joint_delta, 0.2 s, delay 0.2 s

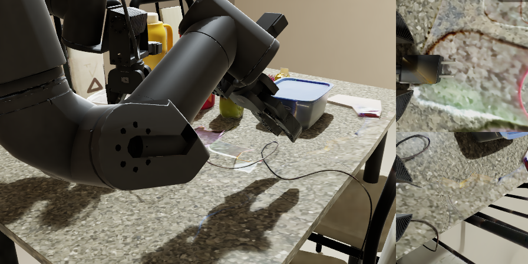R joints -10 -14 0 -112 -58 66 -59, 524 -289 89, 64 -25 -73, -30 -95 6, 40. L joints -73 22 -101 -99 161 -16 76, 382 0 43, 0 2 -100, 43 -90 -2, 59. Camera -141 -617 389, 71 59 -38, 64 -77 0

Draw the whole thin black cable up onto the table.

R448485488603466441483500 L475558517383492447526501
